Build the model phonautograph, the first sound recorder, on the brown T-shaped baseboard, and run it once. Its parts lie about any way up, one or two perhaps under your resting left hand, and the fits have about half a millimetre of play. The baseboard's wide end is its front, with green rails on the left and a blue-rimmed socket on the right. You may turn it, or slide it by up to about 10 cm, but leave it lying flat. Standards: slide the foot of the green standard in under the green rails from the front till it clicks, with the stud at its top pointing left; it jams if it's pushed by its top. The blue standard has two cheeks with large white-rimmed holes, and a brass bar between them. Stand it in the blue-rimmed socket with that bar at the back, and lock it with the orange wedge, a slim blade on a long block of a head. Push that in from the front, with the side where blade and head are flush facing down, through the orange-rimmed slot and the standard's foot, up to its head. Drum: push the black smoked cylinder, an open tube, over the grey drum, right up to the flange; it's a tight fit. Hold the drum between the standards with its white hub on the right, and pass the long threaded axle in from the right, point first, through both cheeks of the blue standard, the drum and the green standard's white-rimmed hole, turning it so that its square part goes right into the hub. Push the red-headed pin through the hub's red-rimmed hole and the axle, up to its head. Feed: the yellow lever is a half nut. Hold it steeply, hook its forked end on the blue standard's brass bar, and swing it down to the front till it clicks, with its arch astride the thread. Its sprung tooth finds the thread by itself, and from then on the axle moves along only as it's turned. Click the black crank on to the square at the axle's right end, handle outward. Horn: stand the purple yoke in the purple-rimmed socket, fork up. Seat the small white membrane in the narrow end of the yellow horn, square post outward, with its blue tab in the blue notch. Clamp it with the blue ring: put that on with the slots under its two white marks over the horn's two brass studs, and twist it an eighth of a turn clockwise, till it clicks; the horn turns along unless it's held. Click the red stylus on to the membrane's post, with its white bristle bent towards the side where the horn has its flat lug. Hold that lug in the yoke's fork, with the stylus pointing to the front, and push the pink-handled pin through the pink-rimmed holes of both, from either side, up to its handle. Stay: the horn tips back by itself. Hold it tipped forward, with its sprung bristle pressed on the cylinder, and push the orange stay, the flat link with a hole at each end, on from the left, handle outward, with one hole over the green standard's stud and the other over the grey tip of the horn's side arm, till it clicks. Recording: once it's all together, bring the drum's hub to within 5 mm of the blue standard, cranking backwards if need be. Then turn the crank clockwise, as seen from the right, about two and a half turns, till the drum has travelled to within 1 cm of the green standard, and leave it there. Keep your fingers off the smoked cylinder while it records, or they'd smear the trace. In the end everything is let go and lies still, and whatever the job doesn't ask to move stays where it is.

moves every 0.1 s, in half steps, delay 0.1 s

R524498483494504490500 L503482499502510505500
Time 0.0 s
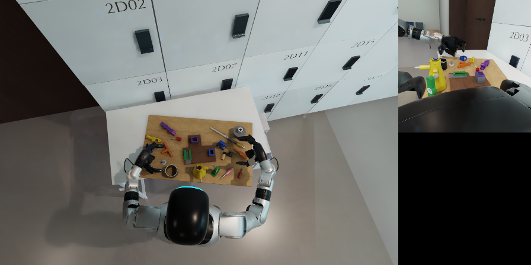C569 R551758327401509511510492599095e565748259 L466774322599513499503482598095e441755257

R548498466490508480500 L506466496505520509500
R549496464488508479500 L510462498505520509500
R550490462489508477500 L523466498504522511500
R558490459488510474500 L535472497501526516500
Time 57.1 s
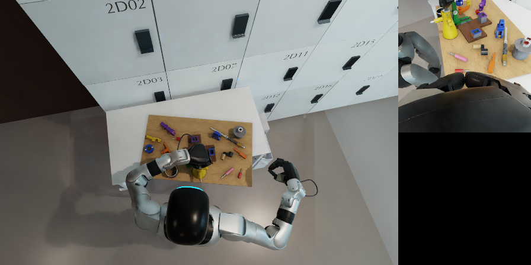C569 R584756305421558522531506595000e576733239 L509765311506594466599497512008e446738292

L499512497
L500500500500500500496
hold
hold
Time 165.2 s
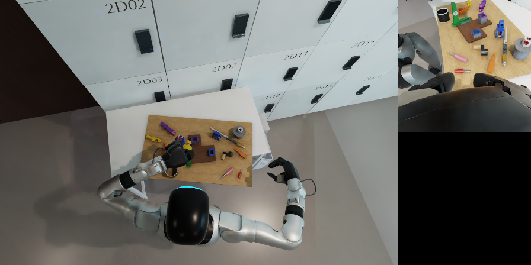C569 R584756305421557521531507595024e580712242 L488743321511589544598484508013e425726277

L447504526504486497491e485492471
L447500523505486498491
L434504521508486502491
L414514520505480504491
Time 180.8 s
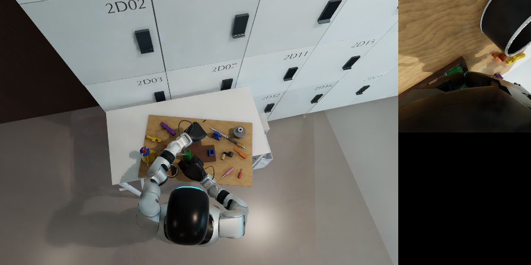C569 R494785322466569563414450508000e548756266 L504783350501600501589499545000e466738297

R501500516 L486528487493498505500
R499500520 L486528487494498504500
R499500520 L486528487492498503500
R500500513 L488526488492498503500
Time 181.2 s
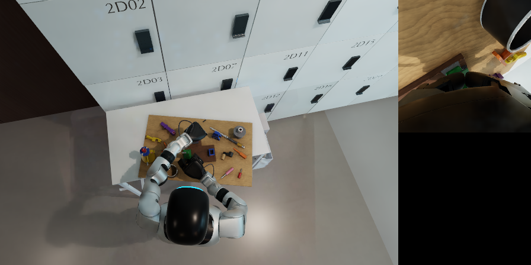C569 R494785325466570563414450508000e547756268 L504783350501600501589499545000e466738297

R501500512 L487528485491496505500
R503498512 L487526485493496505500
R504498515 L486526487493496505500
R504496515501504503500 L486528487493498505500
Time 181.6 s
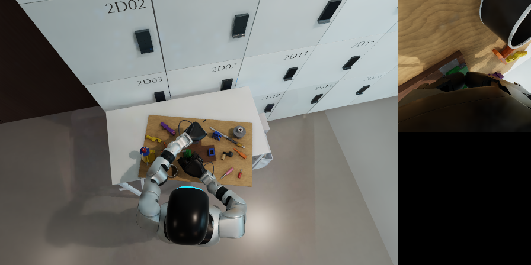C569 R494785326466570563414450508000e546755269 L504783350501600501589499546000e466738297

R504496515 L486528487491498505500
R503496517 L489526486492498503500
R504496515 L489526486492498503500
R500500500500500500500 L487528485491498505500
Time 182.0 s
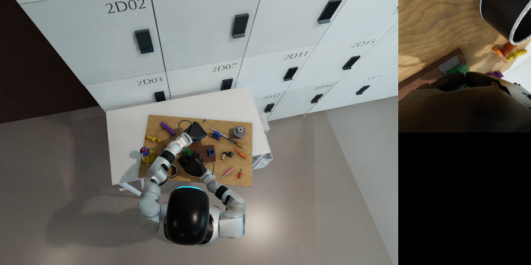C569 R493785327465569563414450507000e545755270 L504783350502600501589498546000e466738297

R500500500 L487528485491498505500
L487528485491498505500
L487526485491498505500
L488526483491498505500
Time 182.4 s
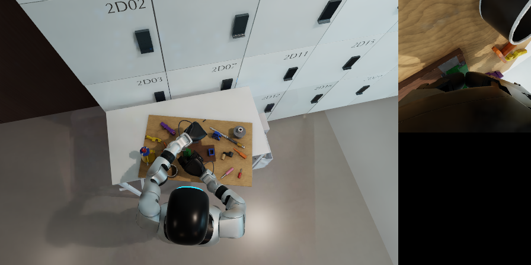C569 R493785327465569563414450507000e545755270 L504783350502600501589498546000e466738297

L488526483491498505500
R503500495 L489520486493498505500
R503500486 L490514488494498504500
R500500487 L492508489495500502500
R499500493 L495502493
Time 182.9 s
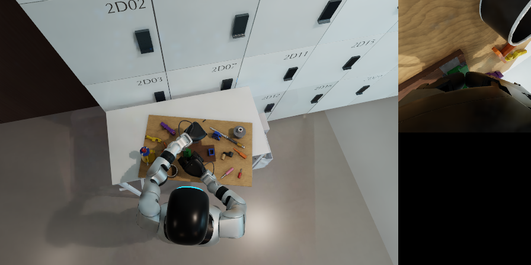C569 R494785326465569563414449508000e546755269 L504783350501600501589499546000e466738297

L495504496
R500502496 L496498498
L499492502499500497500
L499492502
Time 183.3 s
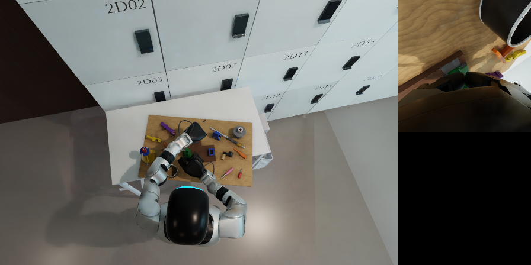C569 R494785326465569563414449508000e546756269 L504783350499600500589501546000e465738297

L503488504
L503484504
L503486504502500496500
L501490503
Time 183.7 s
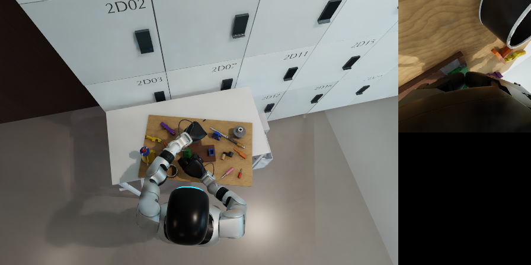C569 R494785326465569563414449508000e546756268 L504781350500600500589500546000e465738297

L502496501
L497500501
hold
hold
hold
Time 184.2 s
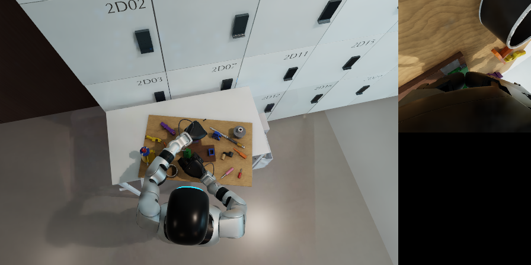C569 R494785326465569563414449508000e546756268 L504780350500600501589499545000e464738297

hold
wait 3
R503488481 L503476504498498499500
R503478462 L505454507
R506446456500504500500 L501418512496496494500
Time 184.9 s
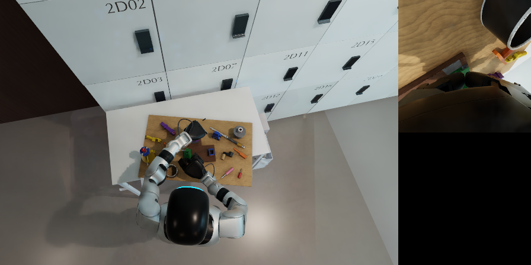C569 R495785324466570563414450509000e548755267 L504779351501600500589499546000e464737298

R511422463500510500500 L497396514495494488500
R522422491498518504500 L484394510494490481500
R530436512496524507500 L479406503493490479500
R538452527494528508500 L471416499495488478500
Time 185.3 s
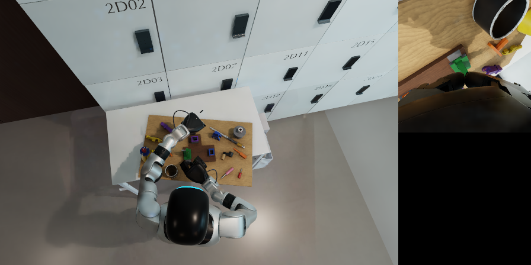C569 R498775319471571564414451516000e556754262 L502763353508600497586495551000e459734299

R547464536491530509514 L462426495494486475500
R549472542488532510507 L452432490493484472500
R547480541487530509507 L454440489494486475500
R548482543488530512511 L450442484495486473500
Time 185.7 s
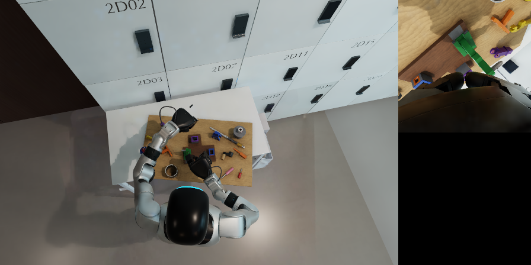C569 R505769324479574564420449533001e557753262 L494752351522597494580486558000e452734297

R547484545488530512511 L443448479493486472500
R543486543489528513510 L443456479493486472500
R543490543489528513515 L443458475495486473500
R546492543487528514514 L438464467493484472500
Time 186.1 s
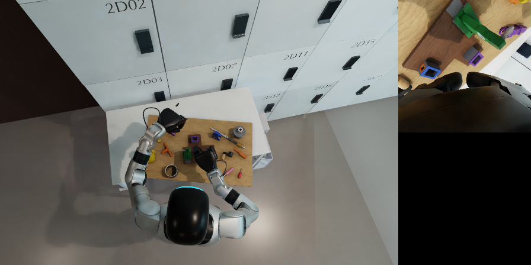C569 R512767331485577561430448549006e557753264 L485745348537593493572477566000e444735293

R545492540487526514512 L434468466492484476500
R541494538488526516516 L439470461492486476500
R542496536487526518514 L438476454492486476500
R542496536487528518512 L438482450492486476500
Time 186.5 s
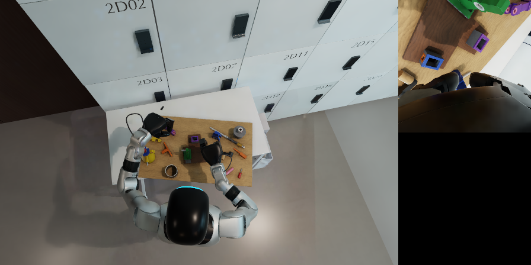C569 R519767337488581557442448562015e556752266 L474741341550586491562472574000e437738285

R542496536487526518515 L441484447491484478500
R541498534489526519514 L444488441488484479500
R541500531489524519511 L448492443487484480500
R539502530488526521515 L449498440484484479500
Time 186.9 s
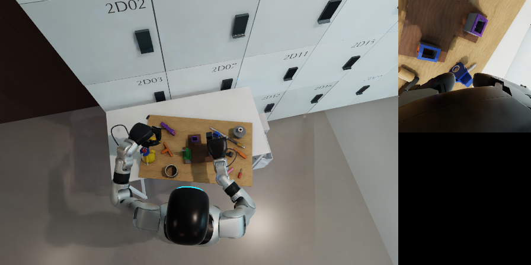C569 R525767342487585552457448574024e554752269 L464741331562578489551471581000e431741274

R538502532487526522513 L451502436481484480500
R534502526489524519511 L459502447484486483500
R535504524487524522509 L462504446484484483500
R534506526485526526508 L459512442478480481500
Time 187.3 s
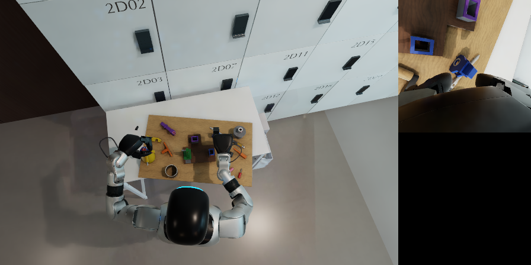C569 R531769346485587547474451583031e552752271 L457742321572569487540475588000e429743263

R525502521488520521507 L467512455482484487500
R526506519487522522506 L465512458484480488500
R526508519485524526505 L461522452480476486500
R526512519482528531505 L449532444477468484500
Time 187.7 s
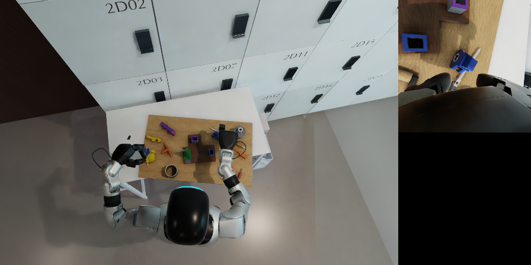C569 R535770349479588542491456589033e550751274 L451744312579560488528482594000e429744253

R527516518482528533505 L445532449480464486500
R519516516482526536505 L441538451482462491500
R516516512483524534505 L440542455484462497500
R509512509488516525505 L453532468488472501500
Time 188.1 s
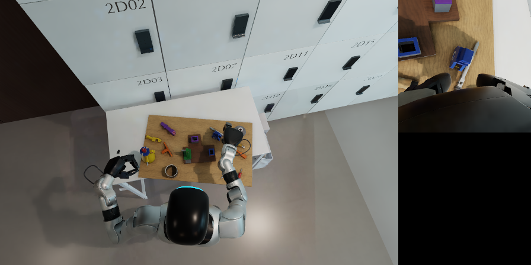C569 R539773352468588536514467593033e547750277 L443750303586551499507491599000e433746242

R504512506488514525505 L455534474493476505500
R501512507488516525505 L459538475494478508500
R498510508490514524505 L461538474492480507500
R495512506490514524505 L467534477493484510500
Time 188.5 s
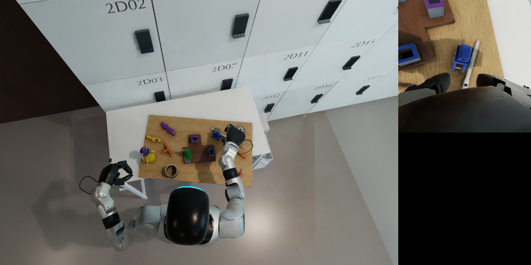C569 R540777352459585532527478594033e545749280 L436756299585552509492494600000e436747237

R494512504490512524505 L472532480493488510500
R493510505491512522505 L477532480494488508500
R495504506495508515505 L483524485493492505500
R493506505496506513505 L489516486494496504500
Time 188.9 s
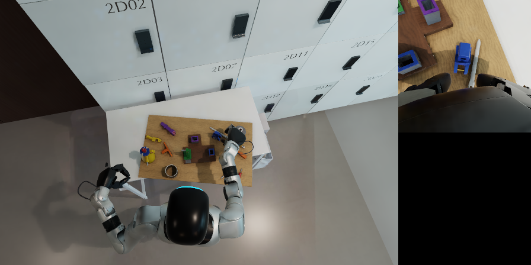C569 R540780352450581530537488592033e543748281 L433760298583555515486495599000e438747235

R491506505497506512505 L492510489494498504500
R490508506497506512505 L494508490494498504500
R488506505497504512505 L494508490494498504500
R491508505497504512505 L494508490495498502500
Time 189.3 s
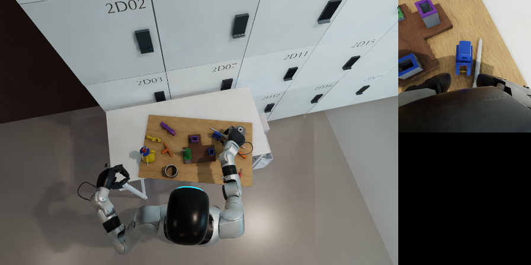C569 R539783352446579529542495591033e542748282 L432761297582555515485495599000e438747234

R490502506500502509505 L495504493
R489498508502500505505 L497502496
R491492509504498502505 L497502496
R493490510502498501505
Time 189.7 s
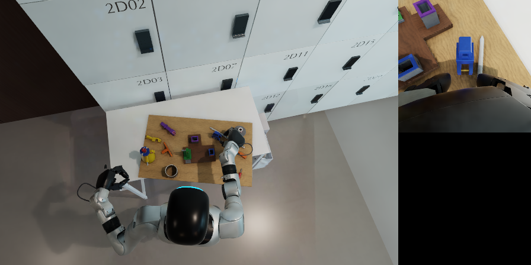C569 R539785351443577529544499590033e542747283 L432761296582556515484497599000e438747234

R493488510504498500505
R494490508504498500505
R495492506503498499505
R494494504502498501505
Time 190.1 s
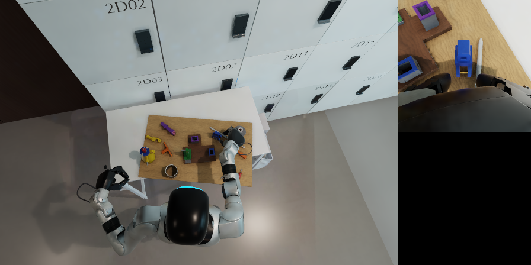C569 R539784352443577529544499590033e541747283 L431761296581556515484497599000e438747234

R497498501500500500505
R498500499500500500505
R500500500500500500505
R500500500500500500505
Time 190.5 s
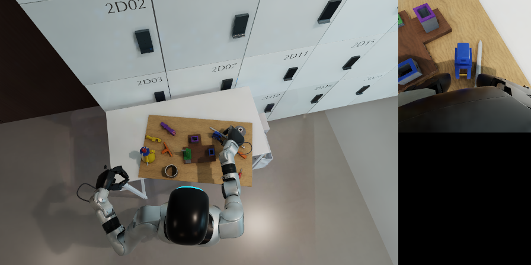C569 R538783352443577529544498590033e541747283 L431761296581556515484497599000e438747234

R500500500500500500505
R500500500500500500505
R494510504500500500505
R488516505500500500505
R488520507500500500505
R494514504500500500505
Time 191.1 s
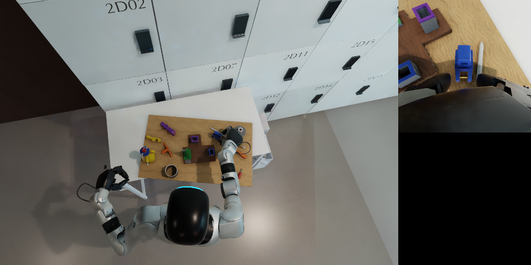C569 R536785353443577529543498590033e540746284 L431761296581556515484497599000e438747234

R496510505500500500505
R493510505500500500505
R490512506500500500505
R492514507500500500505
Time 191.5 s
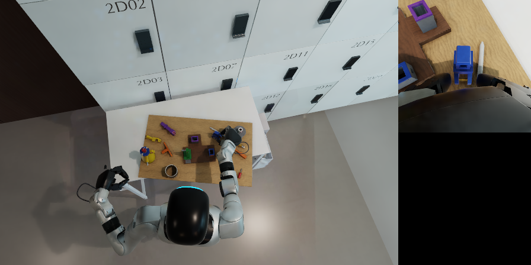C569 R535787354443577529543498590033e539745285 L431761296581556515484497599000e438747234

R493514505500500500505
R495510502500500500505
R497506501500500500505
R499498502502500501505
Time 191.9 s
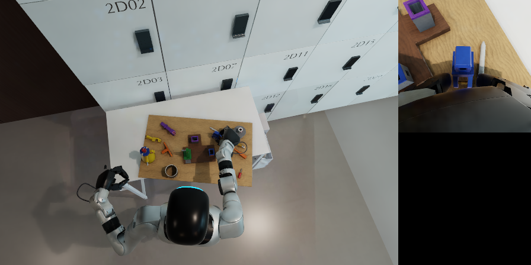C569 R534789354444577529543498590033e537743287 L431761296581556515484497599000e438747234

R499500502499500502505
R499498502502500501505
R500500500500500500505
R500498500500500500505
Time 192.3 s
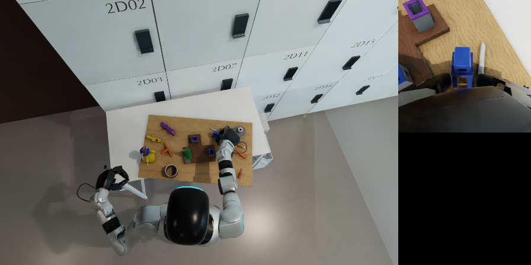C569 R534789355443577529543498590033e537743287 L431761296581556515484497599000e438747234

R500498500500500500505
R500500500500500500505
R500500500500500500465
R500502500500500500465
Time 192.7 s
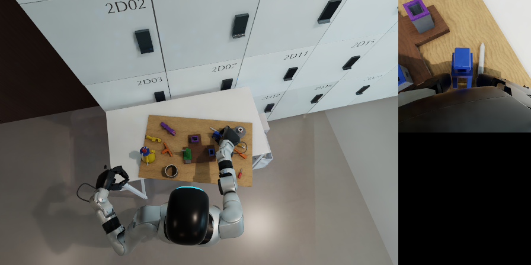C569 R534789355443577529543497590030e537743287 L431761296581556515484497599000e438747234

R500502500500500500476
R500500500500500500480
R500500500500500500480
R500500500500500500480
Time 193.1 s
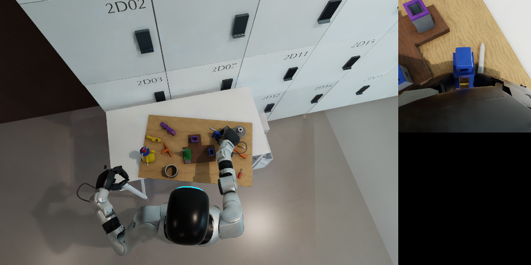C569 R534789355443577529543497590023e537743287 L431761296581556515484497599000e438747234

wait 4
R503486499 L527492513502508496500
R505472498 L553484524503516495500
R507460499 L572478531504522491500
R519458503500496487490 L578478532504524491514
R529462505500494478490 L578478532504526491506
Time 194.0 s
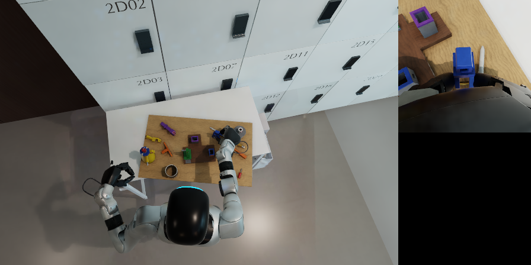C569 R534785354442576529543499590023e539745286 L439759300584554509492495600000e438748236

R536468504499494470490 L578478532504526491505
R535462506502492470490 L579480530503526490518
R532454507504490469490 L581480531503526490518
R531452509506488470490 L579480530503524490515
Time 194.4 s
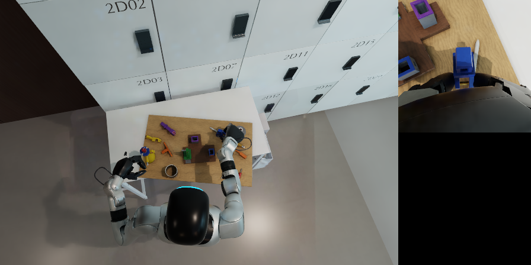C569 R539780354453584525538494592023e542744286 L452755306587549498507491599005e437750243

R528450507510486469490 L579480530504524493526
R520450505512482470490 L579480530504524493524
R516454503512484475490 L570484525504522493520
R510462498513480478490 L570484525502522492519
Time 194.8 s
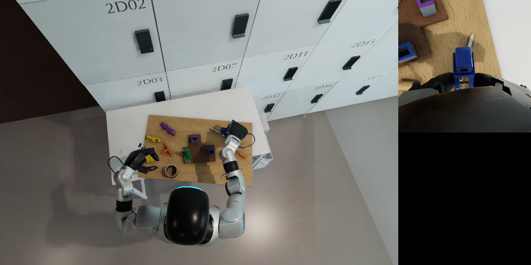C569 R543772355465590525528484595023e546744285 L465750311589545487520488597022e436751252

R509468491515476478490 L574484527504522493515
R506474492514478480490 L560486523501518494512
R497478492512478484490 L560488523501518494509
R499484488514478485490 L567484526502520492507
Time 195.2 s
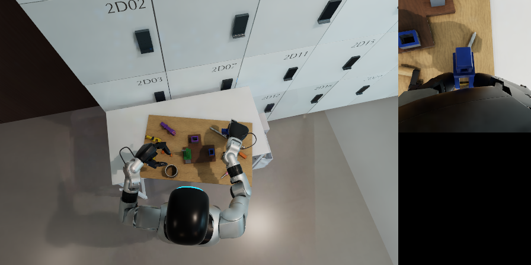C569 R544769353471592527513476596023e551745282 L475747315588541478531484594032e438752262

R502486483514478485490 L575482530504524493506
R497488479516474486490 L577484529504524493506
R494490477515472487490 L577484529504524493505
R494492477514474489490 L574484527504524493505
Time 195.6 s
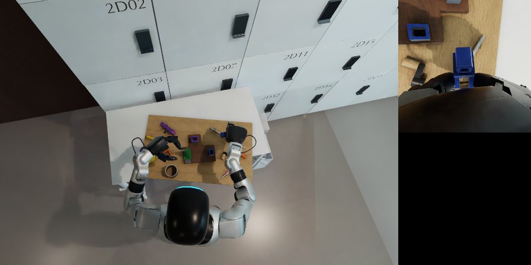C569 R543769349474592528497470595023e556747276 L487744321587537468541480589034e442752272

R485498466513470491490 L568484524503522495505
R479506452515464492490 L566482524504522495505
R469510440514462498490 L563482522505520494505
R464506438514462503490 L557484519504520495505
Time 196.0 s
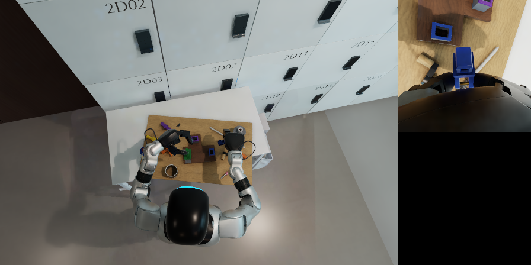C569 R540771341473592528476466591023e560749269 L498741325584534458551477583034e447750281

R474498458511474505490 L539488510504514497505
R474498458509476509490 L523490502503508499505
R471502450507476512490 L514492498503506499505
R480500459506484510490 L512490497505504498505
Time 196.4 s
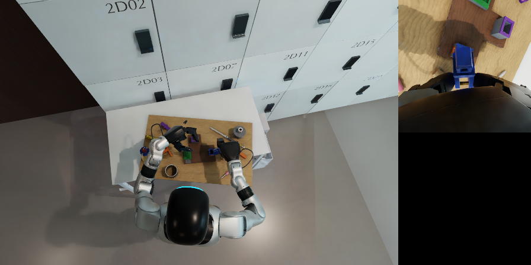C569 R533774331465590525461461584023e563749260 L502741328582533454555476580034e451748285

R475494459506484516490 L512488497505504498505
R470494452505484522490 L512486497505504498505
R475496455504488520490 L508490497503504499505
R472484457505490527490 L505494498503502499505
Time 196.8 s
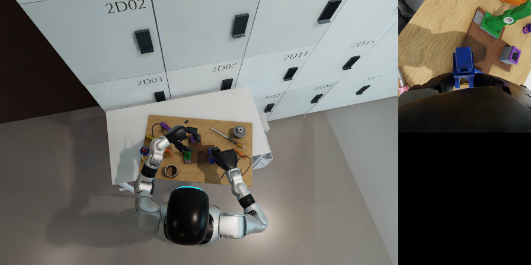C569 R527775322454586521456457579023e565750253 L503740328582534454555475579034e451748285

R468480451506492534490 L503498499500502500505
R476484462504494529490 L502498501500500500505
R480476472504500529490 L500498500500500500505
R477470473503504535490 L500500500500500500505
